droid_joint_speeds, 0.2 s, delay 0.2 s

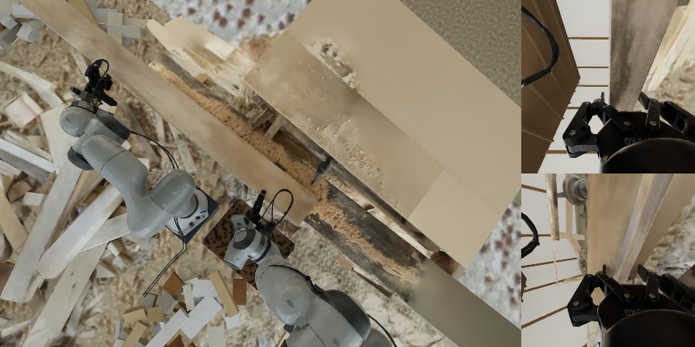R joints 74 32 8 -127 -101 125 64, 234 151 24, 81 22 -54, -52 -16 -84, 73. L joints 88 80 2 -56 -107 103 49, 248 1184 24, 94 34 0, 0 0 -100, 76. Camera 196 127 1094, 11 9 -99, 63 -78 0

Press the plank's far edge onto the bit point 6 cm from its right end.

[0.20, 0.26, -0.04, 0.17, 0.04, -0.49, 0.20, 0.17, 0.00, 0.00, 0.00, 0.00, 0.00, 0.00, 0.00, 0.15]
